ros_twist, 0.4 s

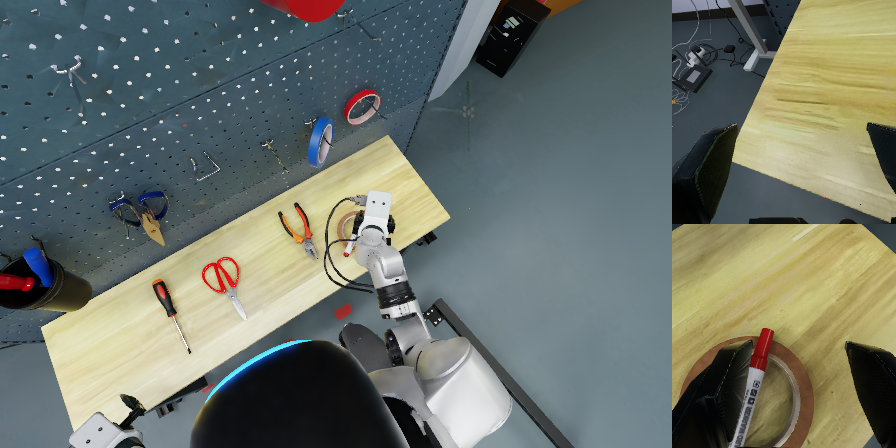R 301 -259 72, 53 -50 -69, -64 -77 6, 56. L 194 422 70, 71 51 -49, 40 -86 -33, 82. Camera 115 -42 766, 29 -17 -94, -48 -88 1

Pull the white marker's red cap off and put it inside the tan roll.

right_twist: {linear: {x: -0.001, y: 0.017, z: -0.003}, angular: {x: 0.03, y: 0.00, z: -0.07}}
right_gripper: {position: 0.055}
left_twist: {linear: {x: 0.000, y: 0.000, z: 0.000}, angular: {x: 0.00, y: 0.00, z: 0.00}}
left_gripper: {position: 0.082}
